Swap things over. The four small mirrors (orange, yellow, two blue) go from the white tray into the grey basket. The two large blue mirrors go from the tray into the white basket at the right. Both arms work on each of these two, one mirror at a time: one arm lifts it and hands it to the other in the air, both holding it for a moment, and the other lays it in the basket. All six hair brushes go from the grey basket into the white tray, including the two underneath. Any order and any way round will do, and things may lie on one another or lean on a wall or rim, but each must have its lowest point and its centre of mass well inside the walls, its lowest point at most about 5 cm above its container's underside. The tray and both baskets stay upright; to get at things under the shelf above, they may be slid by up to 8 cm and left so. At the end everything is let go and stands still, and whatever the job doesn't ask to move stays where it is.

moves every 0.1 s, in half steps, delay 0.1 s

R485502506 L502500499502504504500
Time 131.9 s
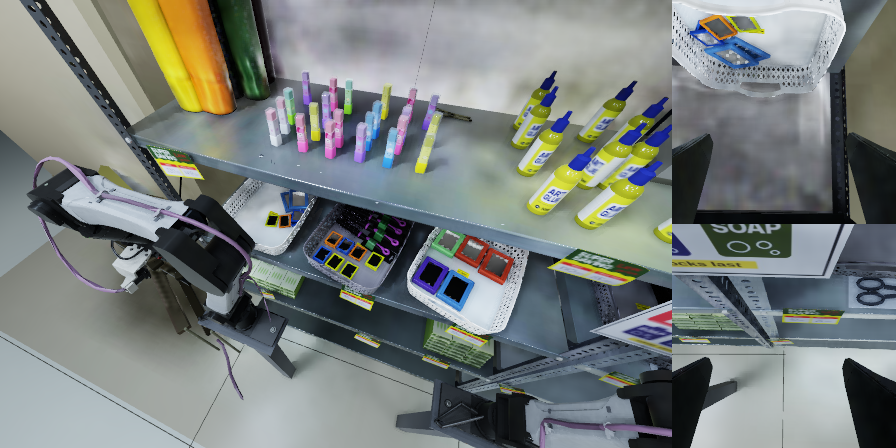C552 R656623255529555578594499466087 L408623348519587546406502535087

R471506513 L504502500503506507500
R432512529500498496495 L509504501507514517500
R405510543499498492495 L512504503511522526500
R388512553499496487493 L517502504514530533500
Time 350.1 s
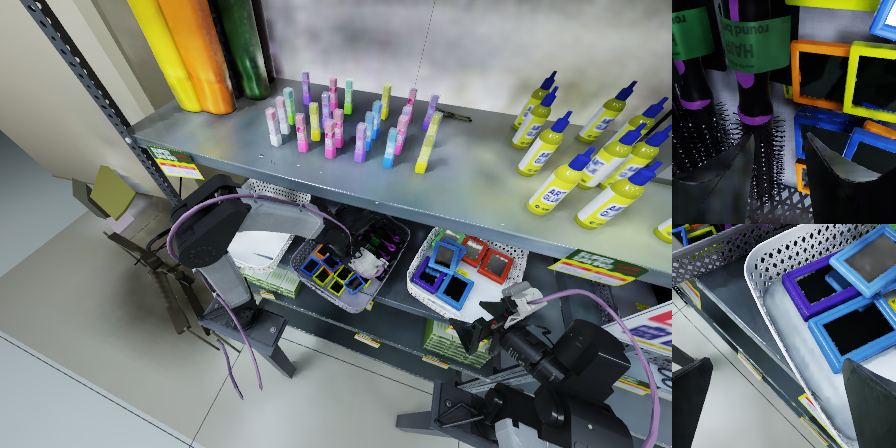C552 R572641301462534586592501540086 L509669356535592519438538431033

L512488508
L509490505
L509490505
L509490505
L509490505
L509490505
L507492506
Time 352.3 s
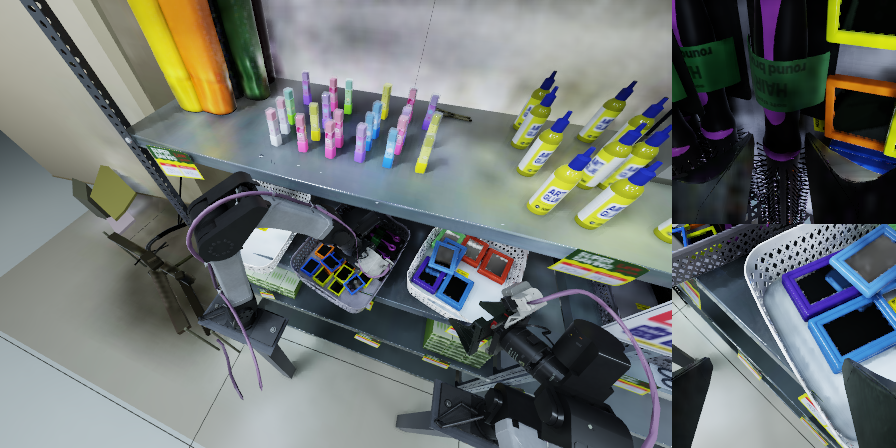C552 R572641301462534586592500540086 L514673359537591521438541433033

L496506502
L496506502
L496506502
L496506502
L496506502
L496506502
L497504499
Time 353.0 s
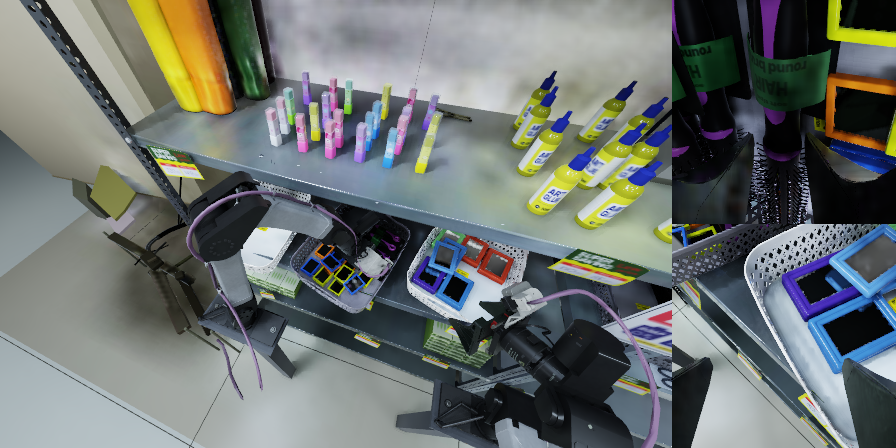C552 R572641301462534586592500540086 L513674359537591520438541433033

hold
hold
hold
L497502499499500503468
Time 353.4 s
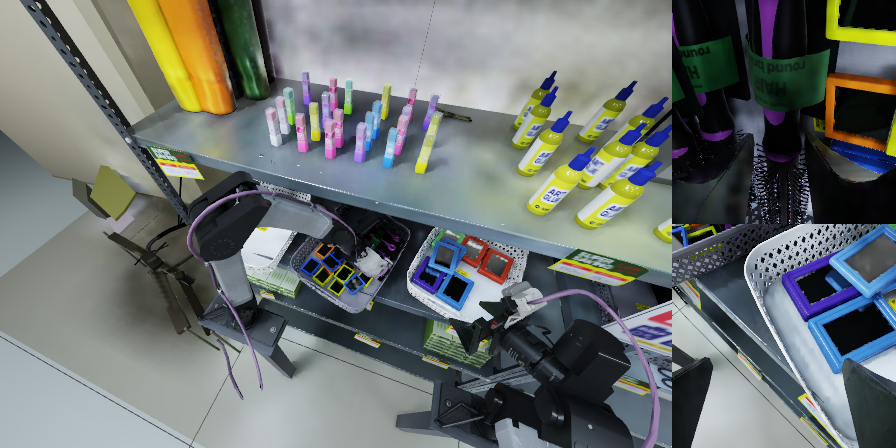C552 R572641301462534586592500540086 L514674359537591520437540433033

L498502501499500503468
L498502501501500502475
L498502501500500500475
L497502499498500501475
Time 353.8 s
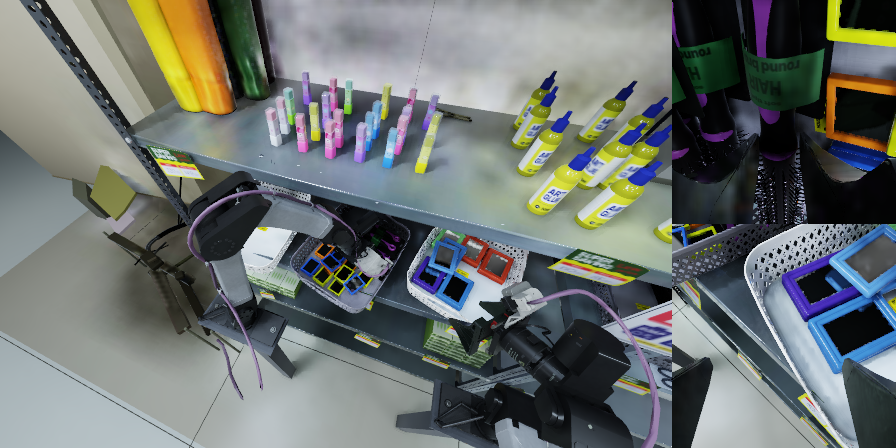C552 R572641301462534586592500540086 L514674359537591520437540434026

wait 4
L497492497500500500490
L495482493
L488458488507500495490
L483432481512500488490
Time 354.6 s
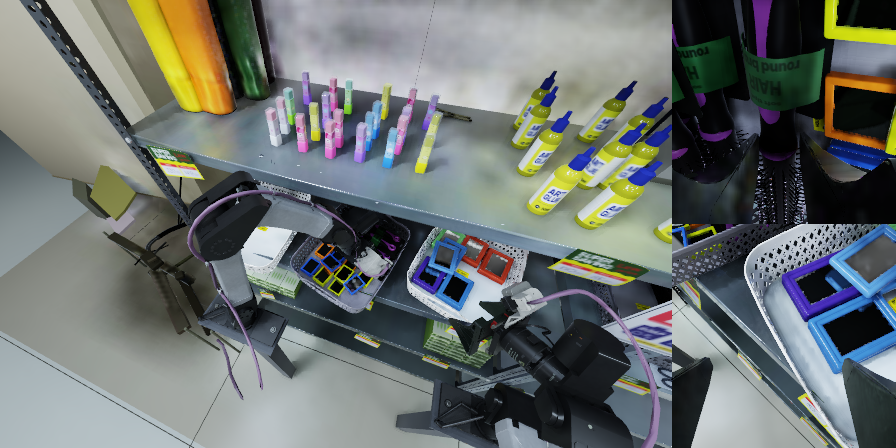C552 R572641301462534586592500540086 L513673359537591519437539434026

L479410476522498480490
L470406471529498477490
L468416470529496477490
L466422476529496477490
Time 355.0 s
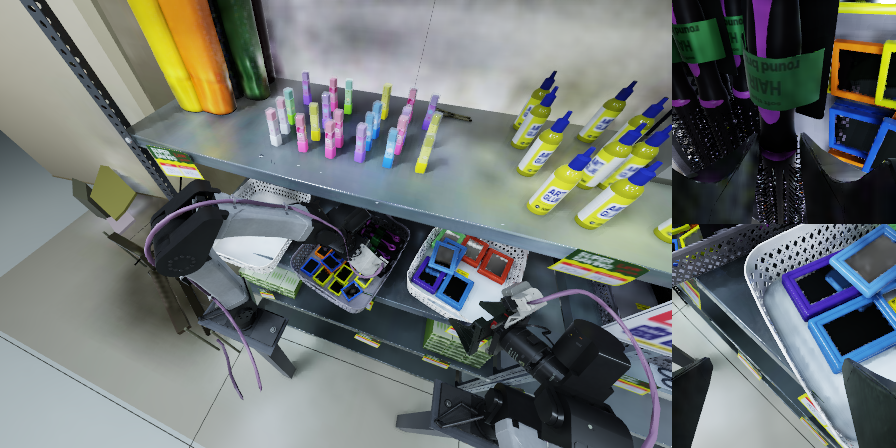C552 R572641301462534586592500540086 L511660355548584526441553439026

L472440486525494483490
L476458491519494489490
L481482497513492494490
L482496499508492499490
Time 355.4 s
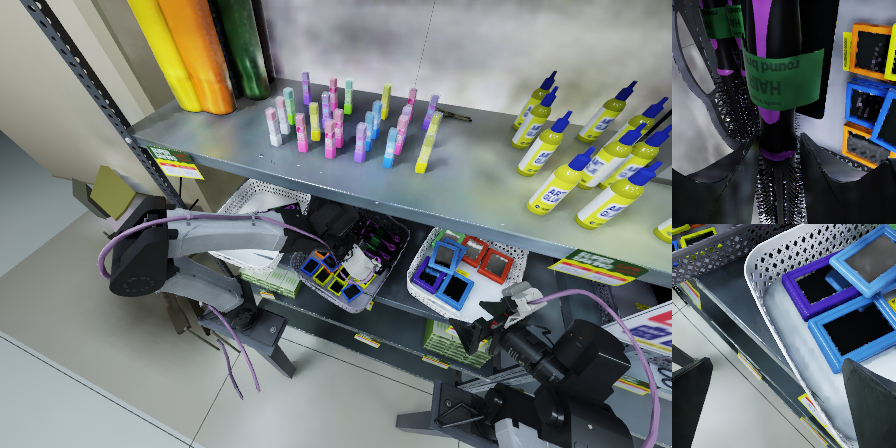C552 R572641301462534586592500540086 L509650353556575534446565446026

L484500498506494499490
L488498497504494498490
L489498496504496498490
L490498498504496498490
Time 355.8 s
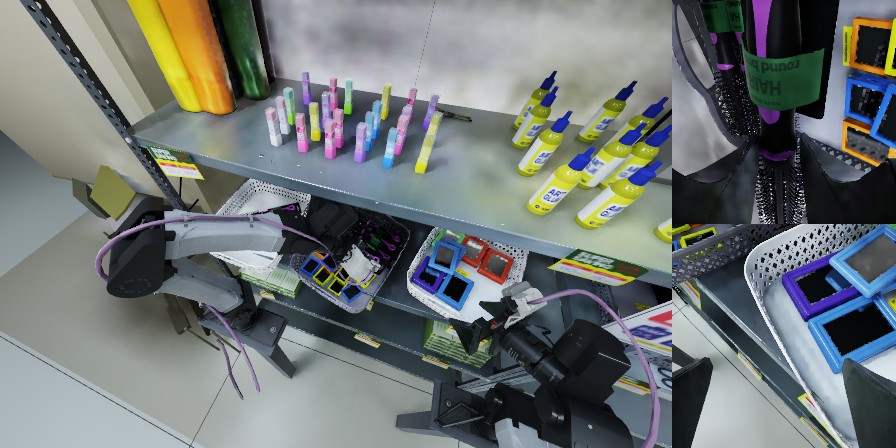C552 R572641301462534586592500540086 L508650353555575536447565446026

L490496498504496498490
L490498498504496498490
L490496498504496498490
L490496498504496498490
L490496498504496498490
L490496498504496498490
L490496498504496498490
L490498498
L493502499
L496502500
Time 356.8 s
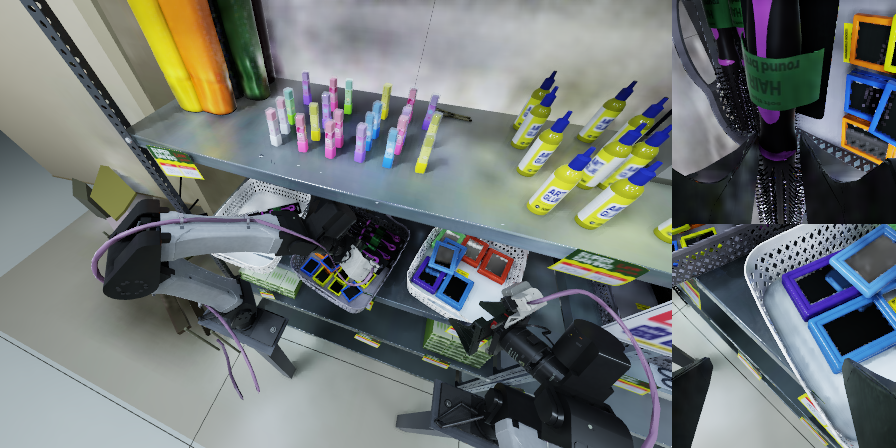C552 R572641301462534586592500540086 L507650353556574537448566446026

hold
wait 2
L491496510502494499490
L484494524502490499490
L466488552505476496490
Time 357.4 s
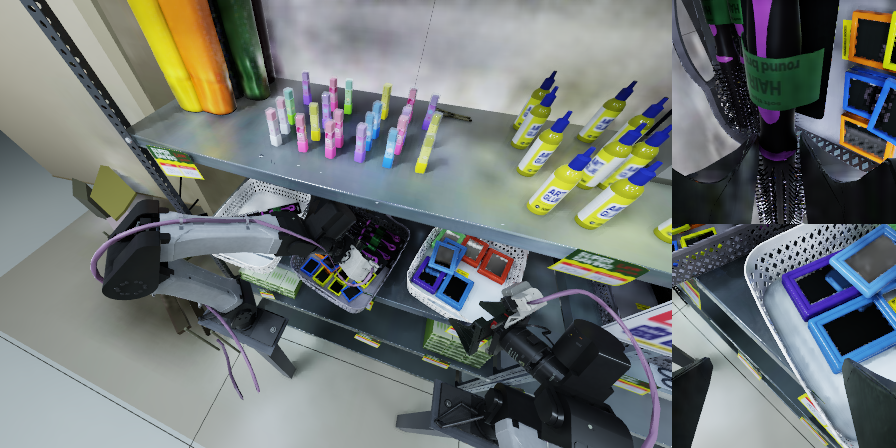C552 R572641301462534586592500540086 L507650353555574538448566446026

L448486577506464493490
L434484594508454492490
L426490597508452492490
L419494596506452493490
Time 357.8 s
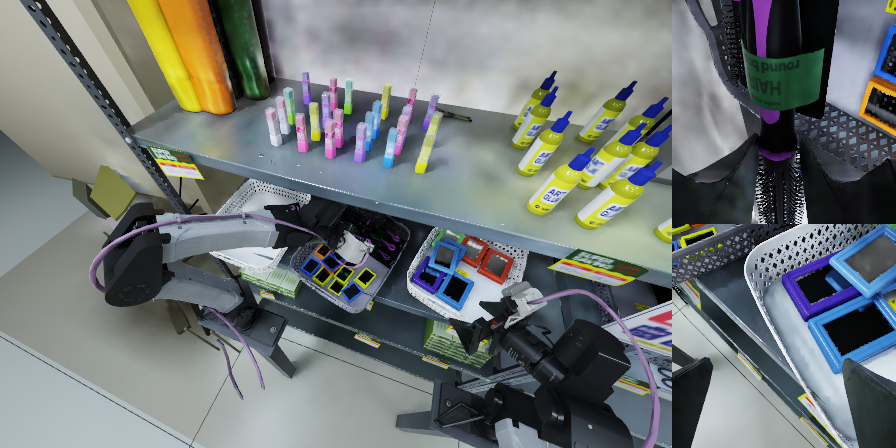C552 R572641301462534586592500540086 L499647365550571551462570440026

L418498592504452494490
L411504591502452495490
L407508588502452495490
L394510583498452494490
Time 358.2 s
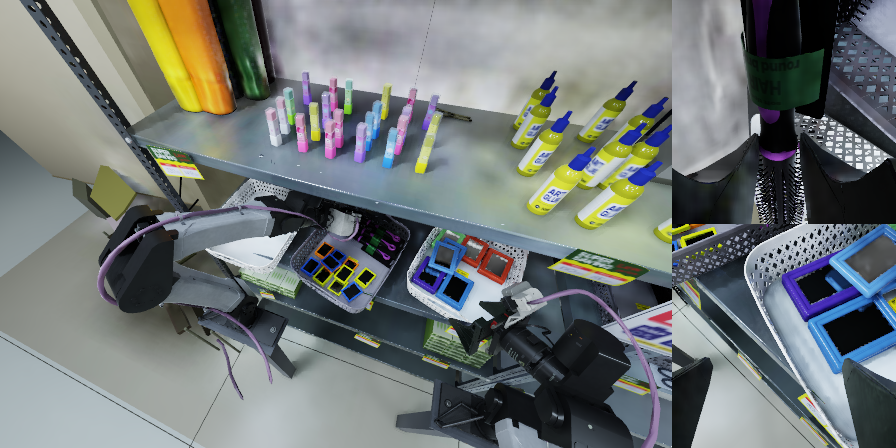C552 R572641301462534586592500540086 L486645381538566565483574435026

L386510575495452493490
L379512563492456492490
L381508553492460491490
L381508536486464488490
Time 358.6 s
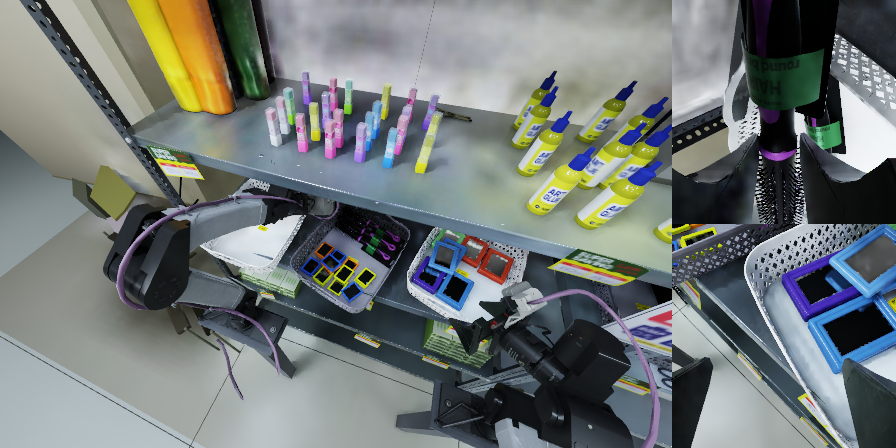C552 R572641301462534586592500540086 L464648392518567572504573432026

L381512523482468488490
L393518505477472488490
L406522495474476490490
L438540483468484492490
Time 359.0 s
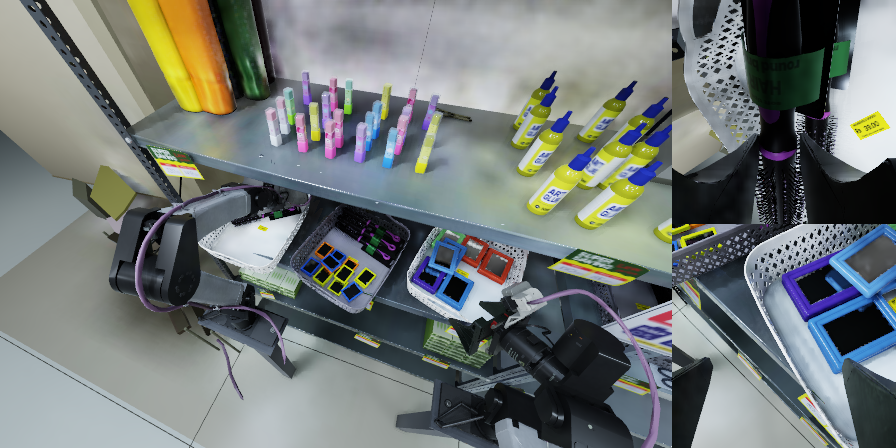C552 R572641301462534586592500540086 L442652392504575566523563426026

L462550477465490495490
L484556478466496497490
L492558482470498496490
L496548500481500495490
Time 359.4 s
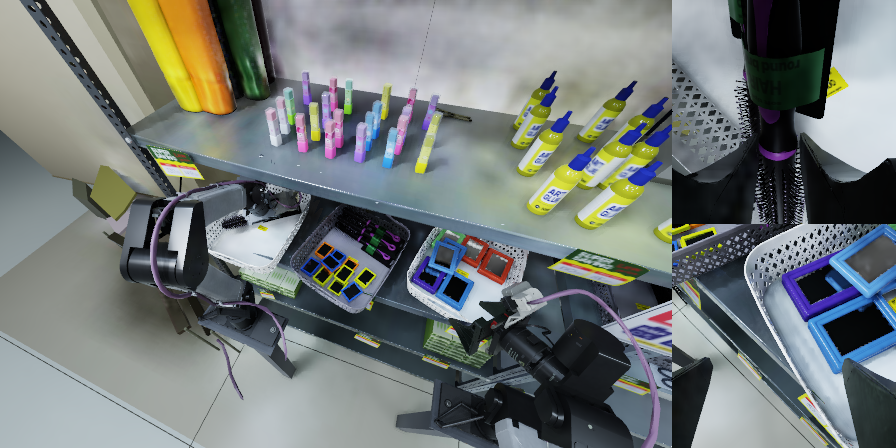C552 R572641301462534586592500540086 L435663385499588548529546416026

L495544513488500497490
L497532519494500496490
L497524519
L498512516
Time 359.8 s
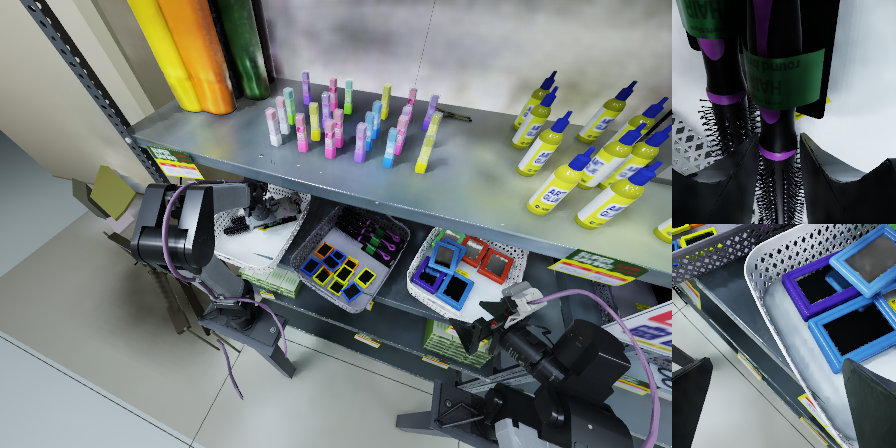C552 R572641301462534586592500540086 L434670385499591542530540413026

L500508511
L501506508
L502504510
L502504510
L501504508
L501504508
L502504510
L502504510
L501504508
L502504510
L502504510
L501504508
L501504508
L501504508
L502504510
L501504508
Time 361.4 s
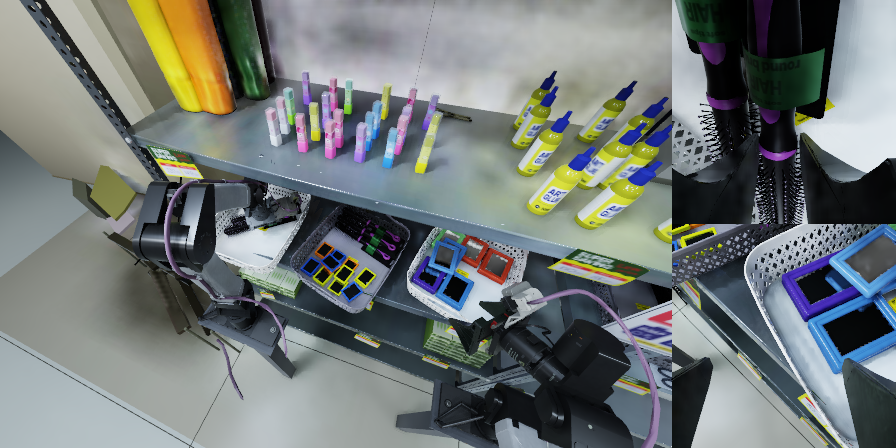C552 R572641301462534586592500540086 L433670385499591542530540413026

L502502510
L502502510
L499502509
L501502508
L502502510
L501502508
L501502508
L501502508
L502502510
L502502510
L501502508499502498514
L501502508499502498514
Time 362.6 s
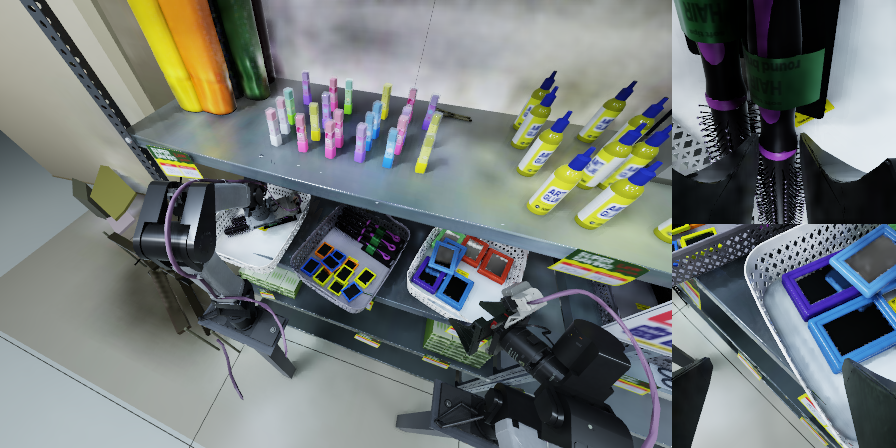C552 R572641301462534586592500540086 L433671385499591542530540413026

L501502508499502498512
L501498508
L499498509
L499498509
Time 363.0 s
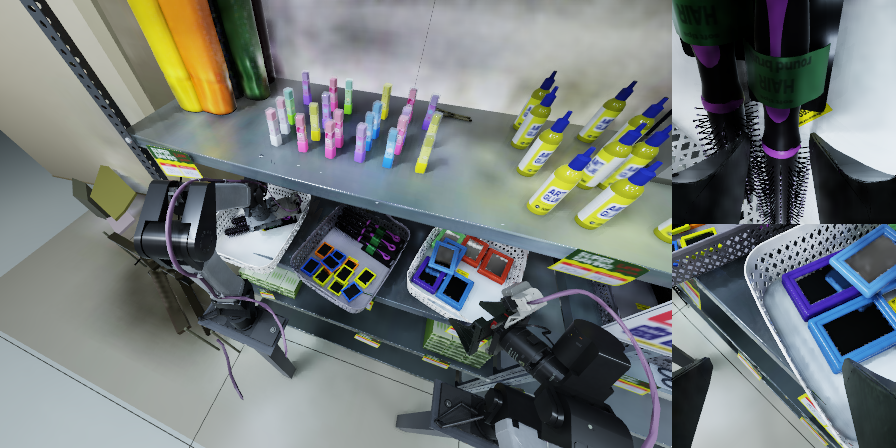C552 R572641301462534586592500540086 L433671385499591541530539413038

L501498508
L501498508
L504488498
L504478489502500499500
L516458487504504498500
L526440489510510498500
L544436507517520495500
L557436526523528492500
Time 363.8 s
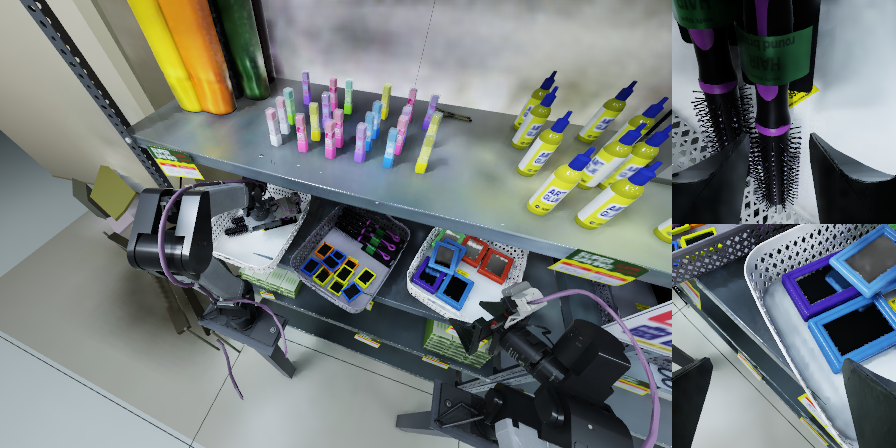C552 R572641301462534586592500540086 L435667382501591542528540413038

L569444534524538490500
L576442541526542489500
L584440542530546489500
L590440542530548489500
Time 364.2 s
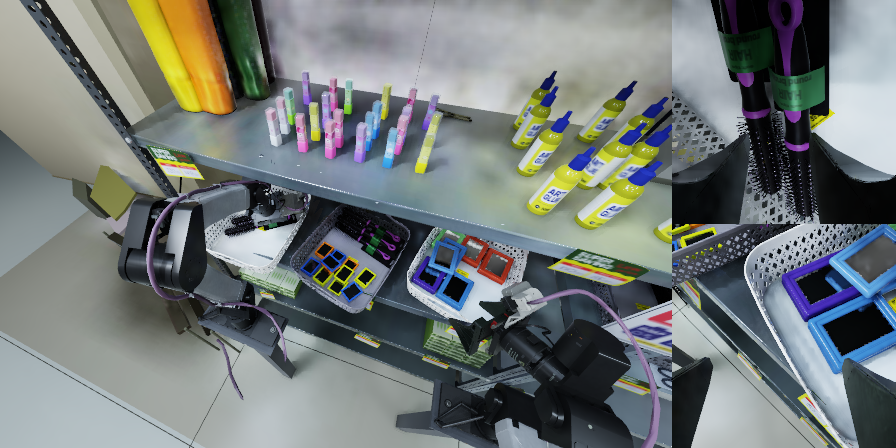C552 R572641301462534586592500540086 L444660387512586550516549414038

L594442536530548489500
L596444531528546490500
L604446523528546490500
L609448516529546492500
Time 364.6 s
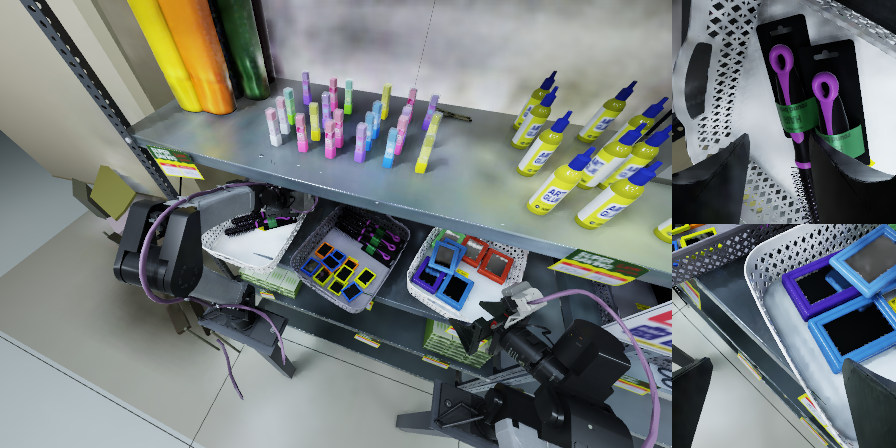C552 R572641301462534586592500540086 L458654392528576558499561421038

L621456502527546493500
L628464489525546493500
L632480474519542494500
L630498464512540497500
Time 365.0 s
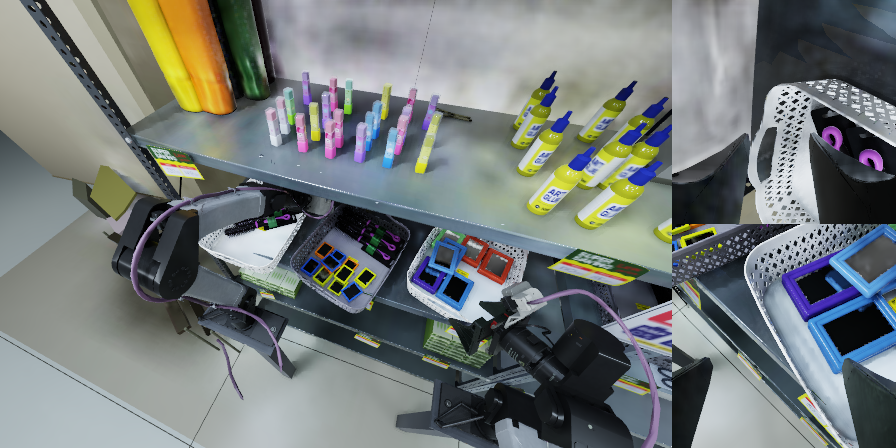C552 R572641301462534586592500540086 L478646394547563562485574435038

L626522454506534499500
L620536450503532503500
L610544448502526506500
L601552450502522506500
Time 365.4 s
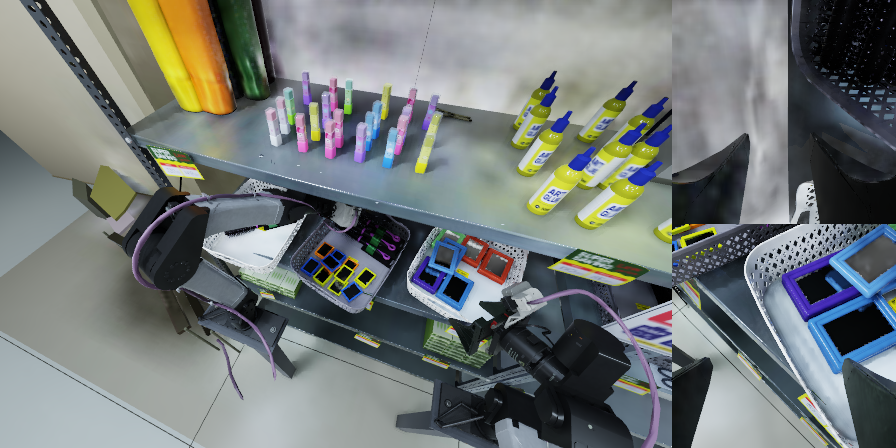C552 R572641301462534586592500540086 L502645388562557554474580446038

L589554453502518506500
L579556455501514506500
L567558463499510507500
L560558472498508505500
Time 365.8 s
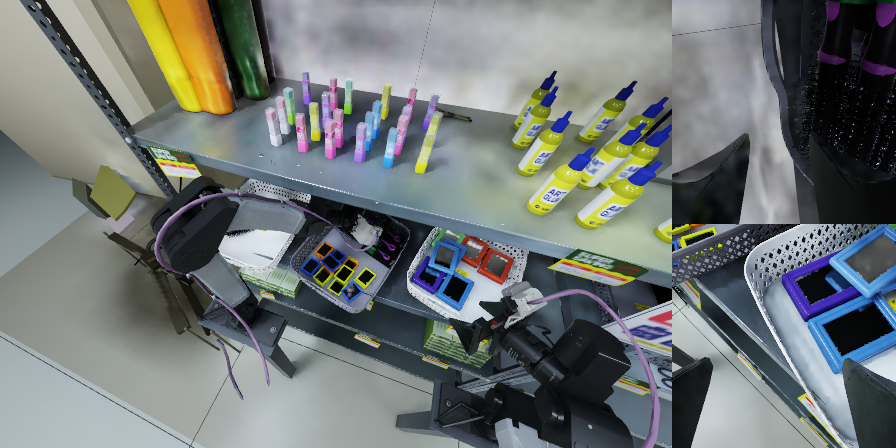C552 R572641301462534586592500540086 L519651380569555546466582453038

L538546488
L523530499
L513512505
L511502504
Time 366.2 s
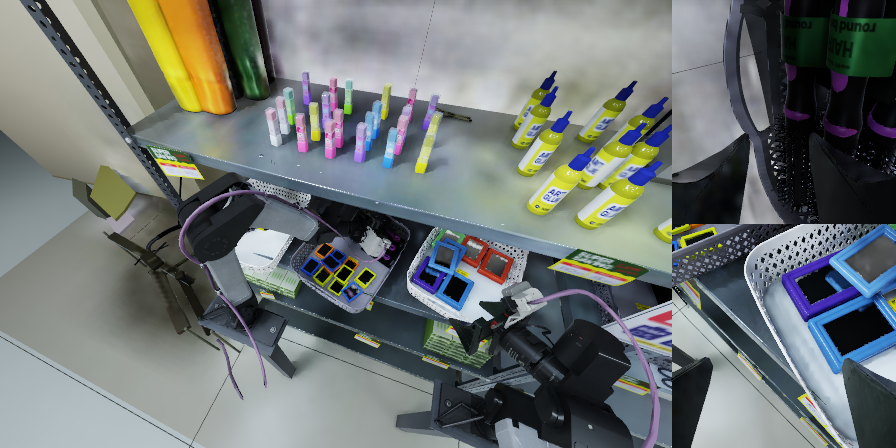C552 R572641301462534586592500540086 L525659378570557543463580454038

L510498502
L510496502
L510496502
L508496503
L510496502
L510496502
L510496502
L508496503
L510496502
L508496503
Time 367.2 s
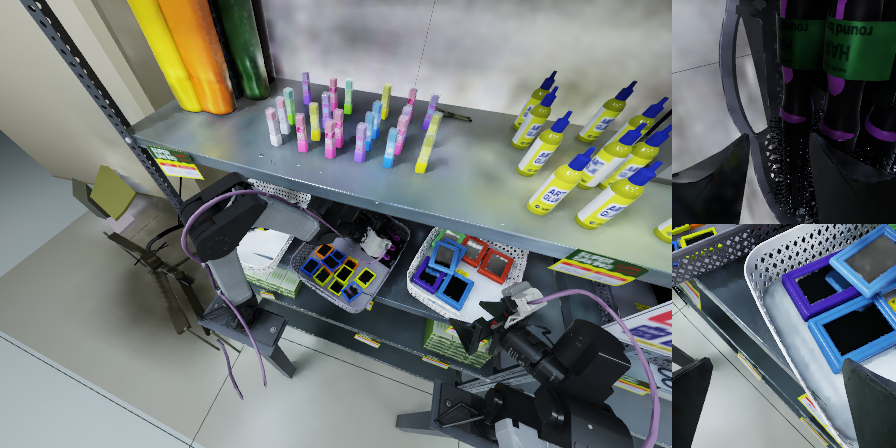C552 R572641301462534586592500540086 L525659378569557544463580454038

L508496503
L508496503
L508494503
L508494503
L505496502
L503498503
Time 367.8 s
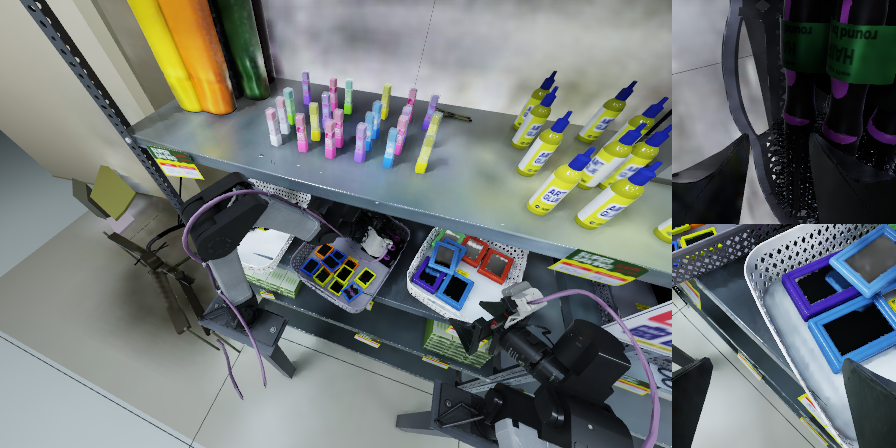C552 R572641301462534586592500540086 L526659378569557544463580453038

L503498503
L503498503
L503496503
L503496501
L503496501
hold
L503498501
L503498501
hold
L494496492496498502500
L487496484493494505500
L479514472487494510494
L474528465482494514494
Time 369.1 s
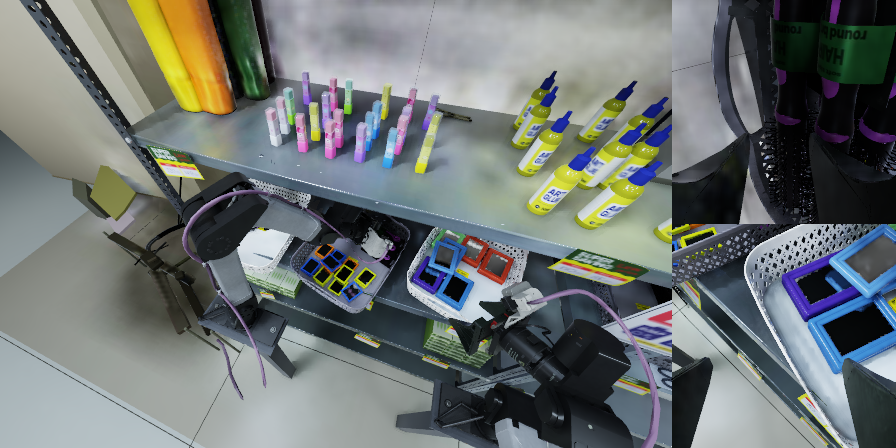C552 R572641301462534586592500540086 L525660377567560544461578451037

L484532474484498509495
L494528487487498501500
L504530498493502499500
L506540504496504502500
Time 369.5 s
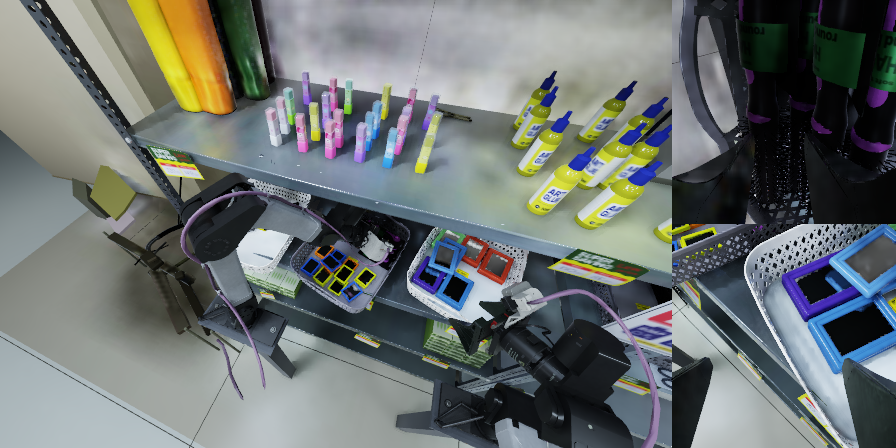C552 R572641301462534586592500540086 L523663374564565541460574446032

L504538500497506503500
L501534497497504503500
L496528495495504504500
L492526492493504505500
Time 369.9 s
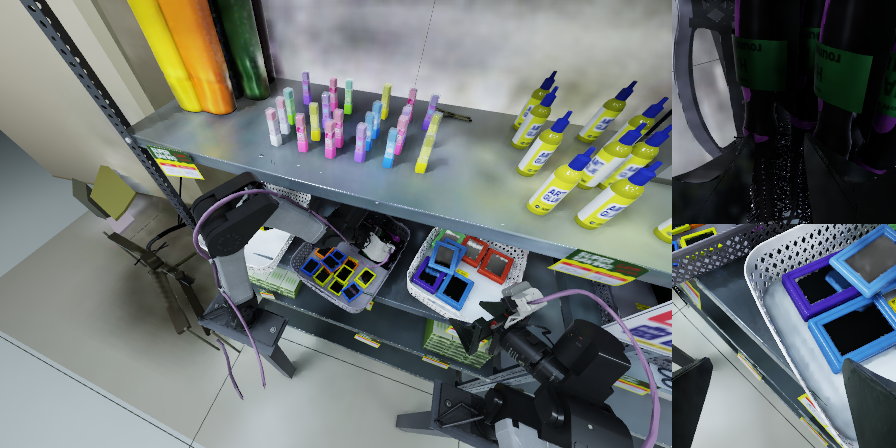C552 R572641301462534586592500540086 L526666376565563542461575447032

L490524491493504505500
L492524491493504505500
L490524491493504505500
L490524491493504505500
L492524491493504505500
L490524491493504505500
L490524491493504505500
L490524491493504505500
L492524491493504505500
L490524491493504505500
L492524491493504505500
L492524491493504505500
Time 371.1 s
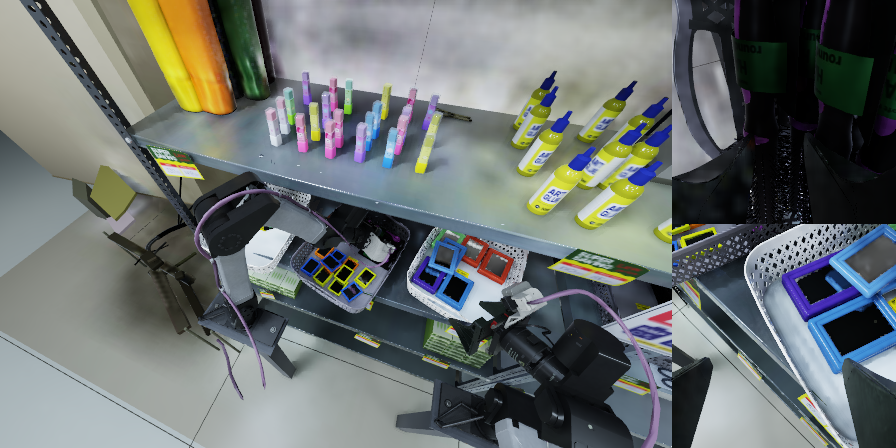C552 R572641301462534586592500540086 L526666376565563542460576448032

L492524491493502505500
L490524491493502505500
L490524491493502505500
L490522491493502505500
L490524491493502505500
L490524491493502505500
L490524491493502505500
L490524491493502505500
L490524491493502505500
L492522491493502505500
L492522491493502505500
L492520491495502504500
L492520491495502504469
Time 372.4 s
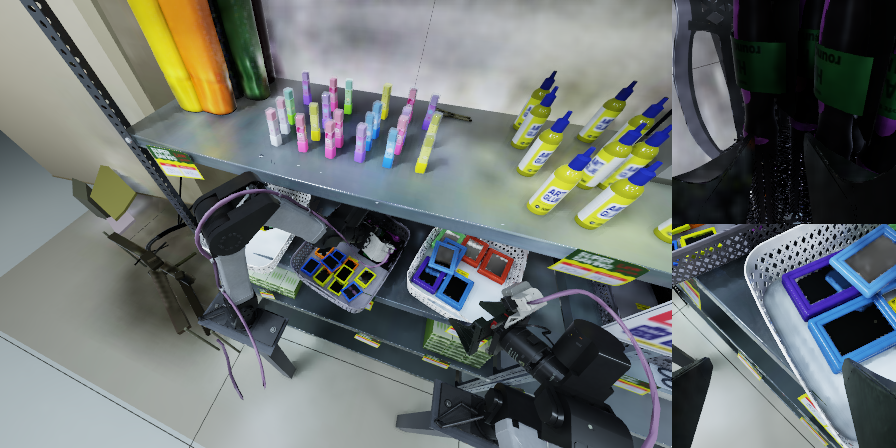C552 R572641301462534586592500540086 L526666376566563541460575448031

L492522491493502505469
L489526485492500508486
L491522489493500505500
L498494496
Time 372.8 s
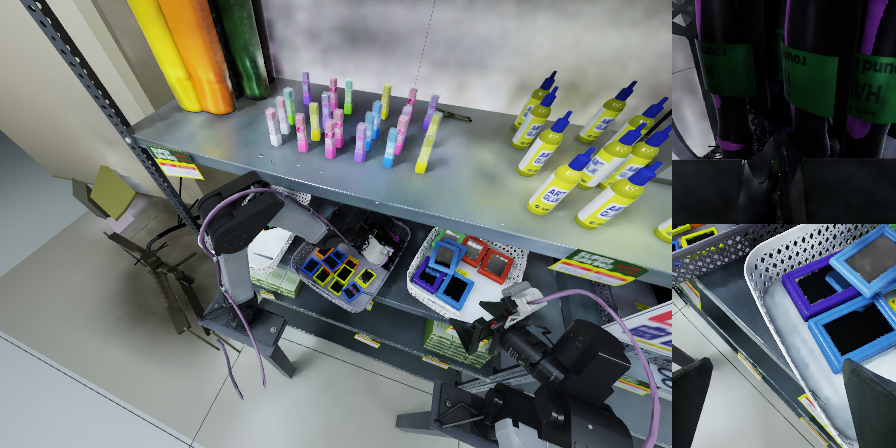C552 R572641301462534586592500540086 L525670375564567539457572446000

L499492498
L499492498
L499492498
L499492498
L499492498
L501472497504498494500
L502452499506498493500
L495426489506498493500
L490402482508500492500
L490384482510498489500
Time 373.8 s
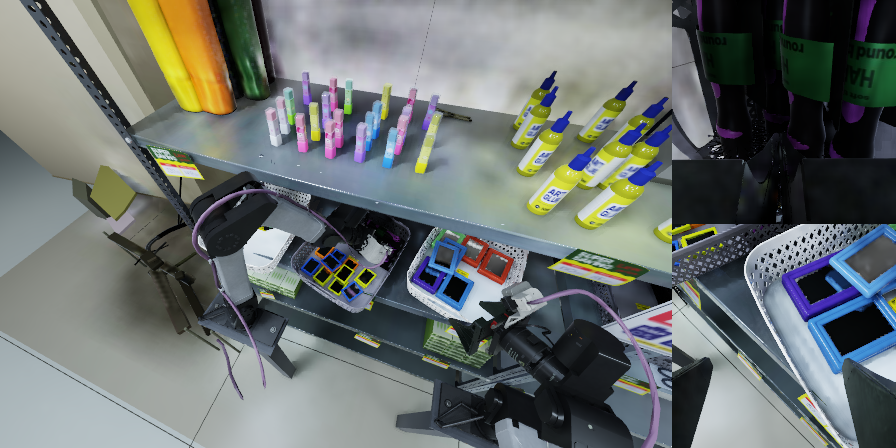C552 R572641301462534586592500540086 L523667373563568538456571444000

L492382482511498491500
L497402488509498492500
L504412498511498491500
L510428509512496488500
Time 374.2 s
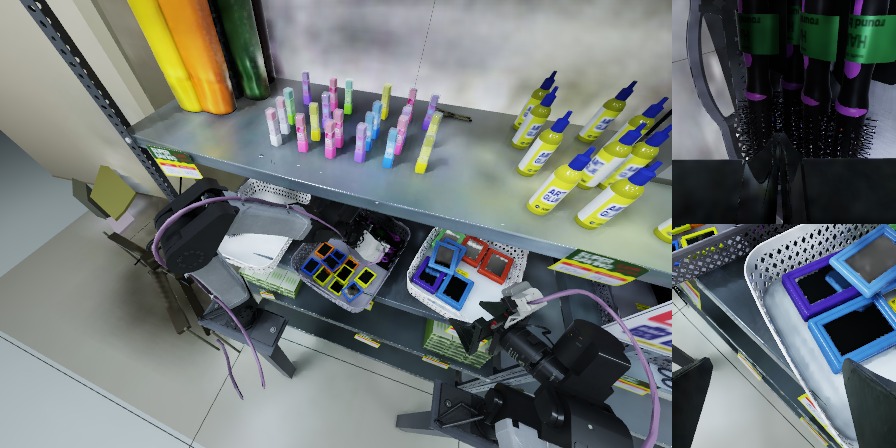C552 R572641301462534586592500540086 L519657368563569536456570444000

L513440510513496490500
L514448512511496491500
L514450512511498491500
L513450514511498491500
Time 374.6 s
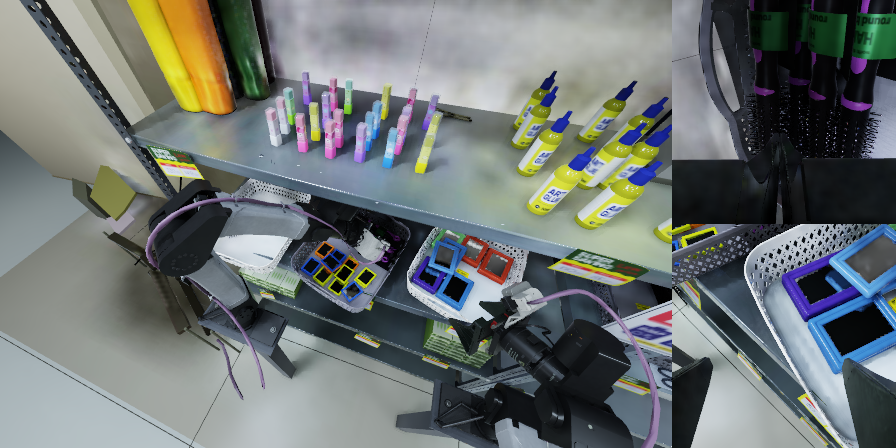C552 R572641301462534586592500540086 L519655368563568537457571444000

L513450514512498493500
L513450514512498493500
L513450514511498491500
L513450514511498491500
L513450514511498491500
L514450512511498491500
L514450512511498491500
L513450514511498491500
L513450514511498491500
L513450514511498491500
L514450512511498491500
L514450512511498491500
L509456511512498493500
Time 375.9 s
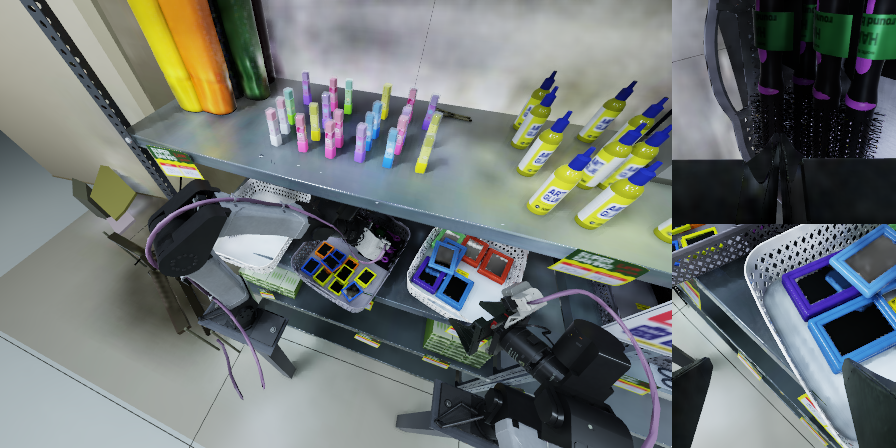C552 R572641301462534586592500540086 L519653368564567537457571445000

L508464509510498493500
L508466509508498494500
L508466509508498494500
L508466509508498494500
L508466509508498494500
L508466509508498494500
L508466509508498494500
L507472506507498497500
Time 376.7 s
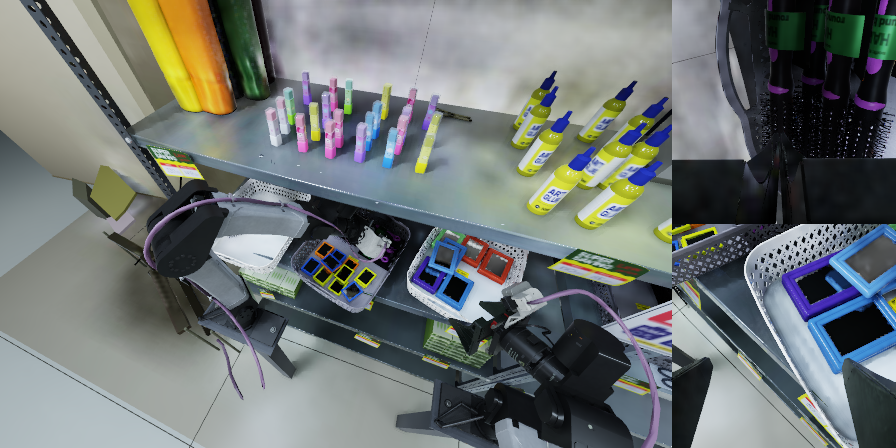C552 R572641301462534586592500540086 L520651369565566539458573445000

L503482503506500498500
L501494502
hold
hold
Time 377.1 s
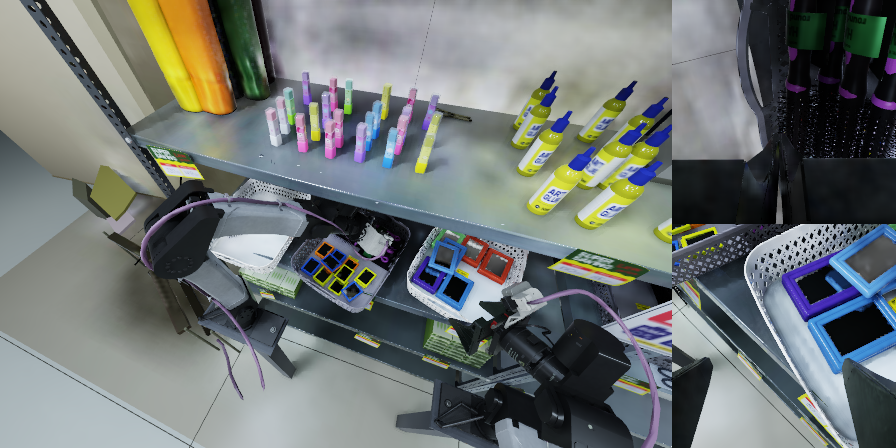C552 R572641301462534586592500540086 L521648369566564540460575447000

hold
L497510497497498503514
L493522494492498506508
L487542486483494512518
L482560479475492517511
L481574476469488520518
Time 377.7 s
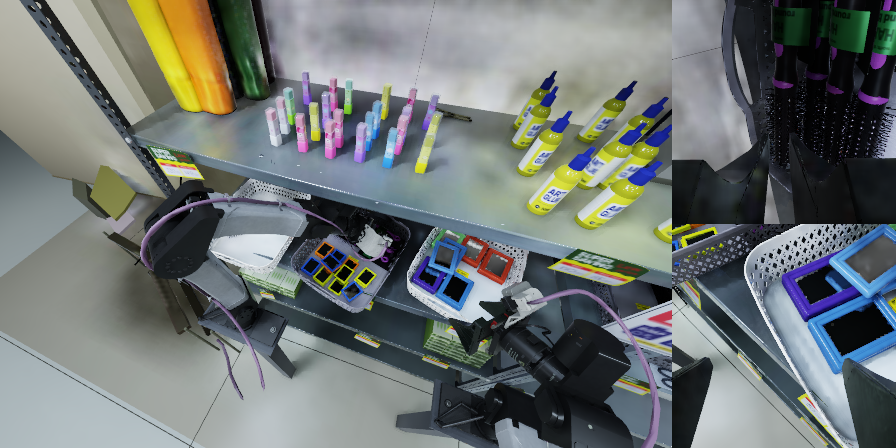C552 R572641301462534586592500540086 L519651368563568538458571444016

L480582474467486521510
L483574477471488519506
L488564483476488515500
L499546492484492509500
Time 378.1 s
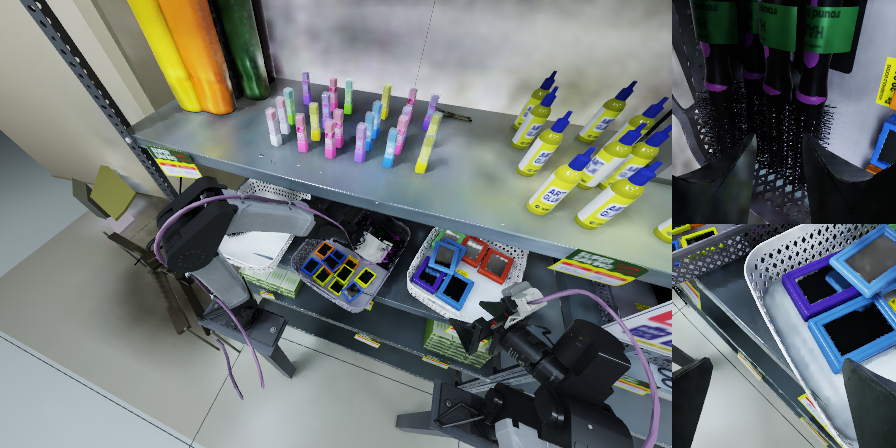C552 R572641301462534586592500540086 L515661365552579532454557432030

L502538495489496505500
L502532499491498504500
L504530500493498503500
L504528500494498502500
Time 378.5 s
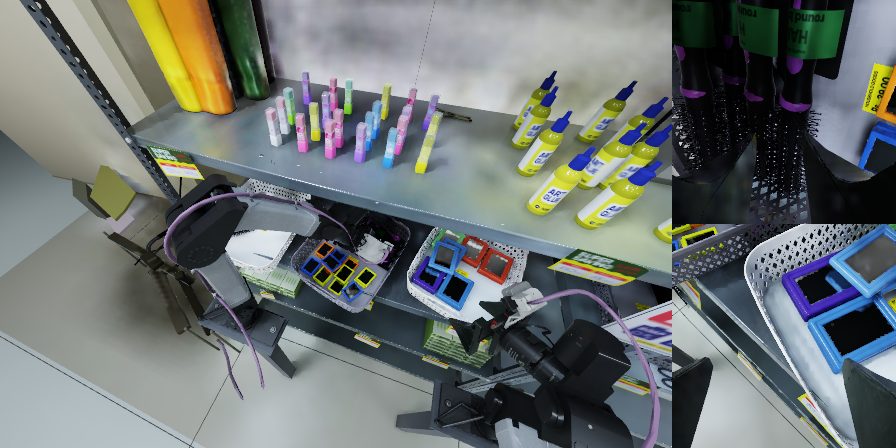C552 R572641301462534586592500540086 L515664364550581530455554429030

L506524499
L502522499494500502500
L501520497494500502500
L501520497
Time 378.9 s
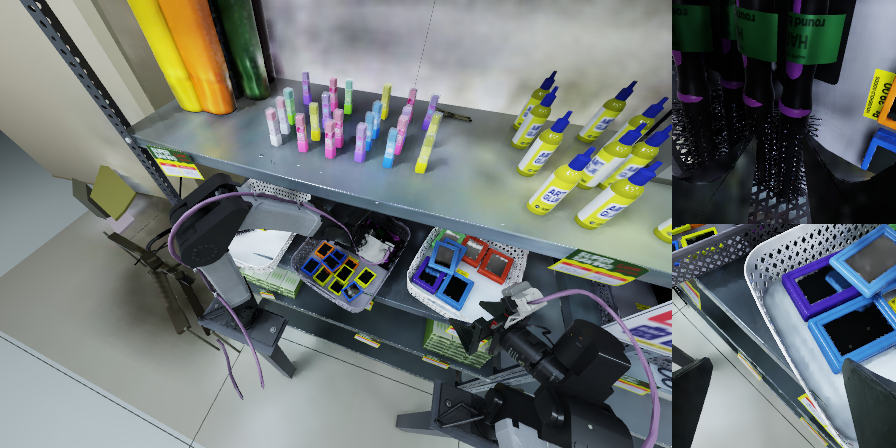C552 R572641301462534586592500540086 L516665365550581530455554429030

L503518497
L503520497494500502500
L501520497494500502500
L501520497494500502500
L501520497494500502500
L502520495494500502500
L502520495494500502500
L500516496
L501512497
L501512497
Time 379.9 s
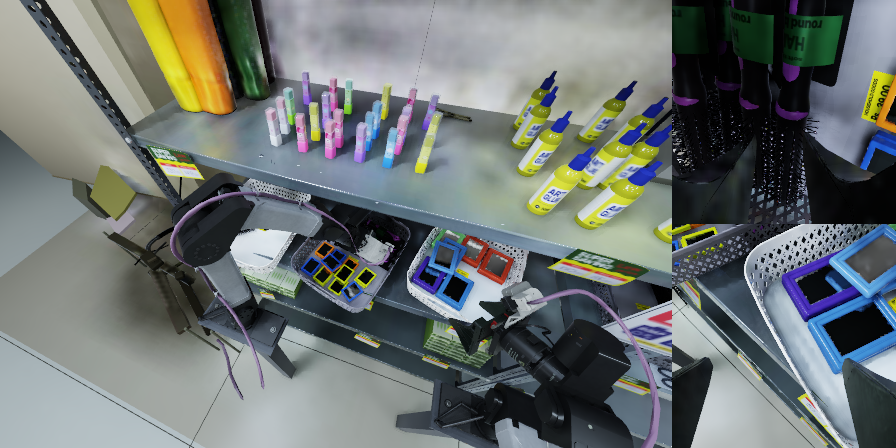C552 R572641301462534586592500540086 L516666365549582530455553429030

L503512497
L503512497
L501512497
L501512497
L503512497
L503512497
L503512497
L503512497
L503512497
L501508497
L501504497
hold
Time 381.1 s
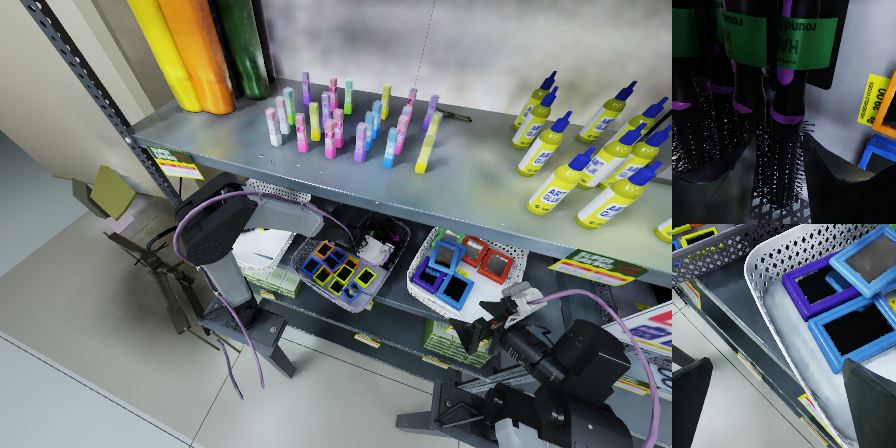C552 R572641301462534586592500540086 L516667364549583529454552428030

hold
L502504499500504500500
L503504501500508500500
L503514503498512501500
L505524507498516501500
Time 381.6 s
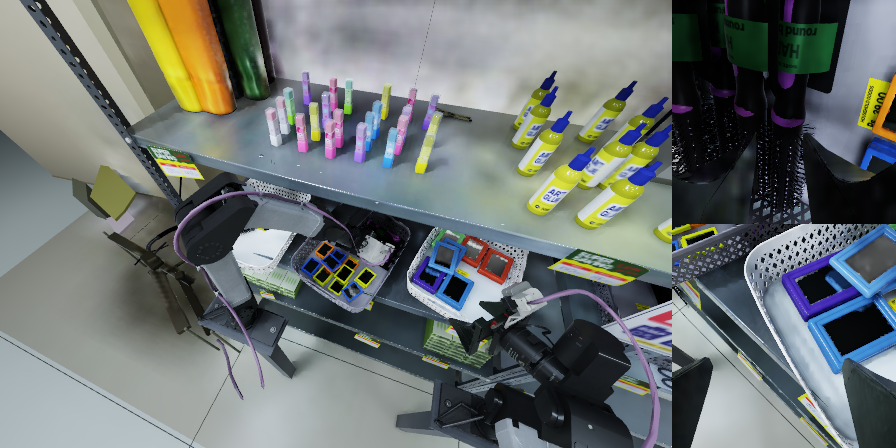C552 R572641301462534586592500540086 L516667364550582528454552428030

L505530511499514503500
L505534511501510502500
L502528510501508502500
L497522508
